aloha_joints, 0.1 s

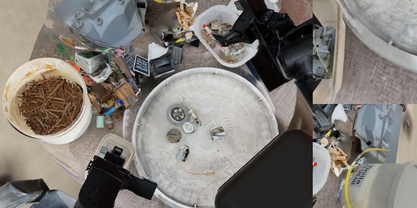R joints 12 -11 -15 -115 7 48 36, 449 -340 167, 76 21 -62, 26 -97 -1, 107. L joints -30 44 -76 -97 -60 -2 -58, 350 151 30, 21 -6 -98, -41 90 -14, 70. Camera 187 114 1202, 18 -15 -97, -64 -77 0
[-0.517, 0.762, -1.326, -1.686, -1.052, -0.032, -1.011, 0.65, 0.202, -0.190, -0.269, -1.998, 0.128, 0.830, 0.628, 1.00]

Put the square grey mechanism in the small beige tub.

[-0.514, 0.748, -1.335, -1.657, -1.059, -0.038, -0.996, 0.53, 0.202, -0.190, -0.269, -1.998, 0.128, 0.830, 0.628, 1.00]
